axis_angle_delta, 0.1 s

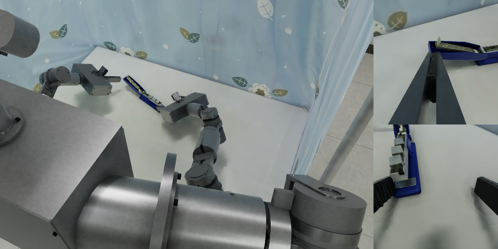R 617 73 22, 42 72 -56, 86 -51 -1, 96. L 612 310 68, 77 -40 -50, -46 -89 0, 0. Camera -243 -385 1065, 58 26 -77, 41 -91 0

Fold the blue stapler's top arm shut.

right position: -0.1 -0.1 -0.2; rotation: -0.72 -0.52 0.46 0.7
left position: 0.0 0.0 -1.4; rotation: 0.85 0.31 -0.43 0.2
